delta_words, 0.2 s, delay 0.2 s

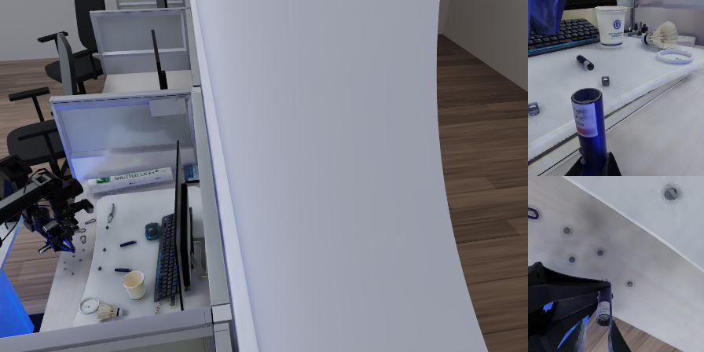R -725 1144 1167, 3 100 3, 68 0 -73, 16. L -739 1225 1158, 81 8 -57, -58 -1 -82, 12. Camera 1305, 0 60 80, 100 0 0

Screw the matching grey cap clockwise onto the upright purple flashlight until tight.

R right 32 down 16 away 55 tipaway 6 ccw 17 tipright 8 close 1 L right 0 tipaway 0 close 12
